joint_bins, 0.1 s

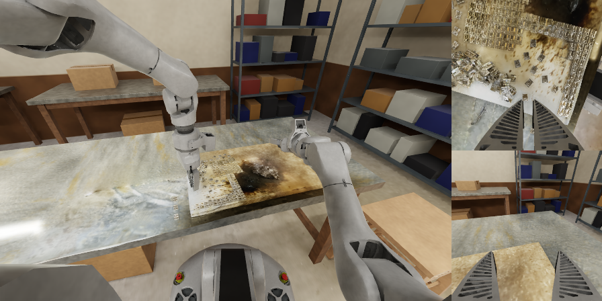R joints -67 -1 1 -102 -1 -54 1, 519 -248 112, 91 -2 -42, -1 -100 2, 119. L joints -33 16 142 -82 -100 52 -24, 274 148 53, 0 -1 -100, -85 -52 0, 18. Base. Camera -235 24 547, 84 0 -55, 0 -100 0

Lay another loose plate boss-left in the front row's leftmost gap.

128 128 128 128 128 128 128 253 129 127 128 131 128 129 128 41 128 128 128
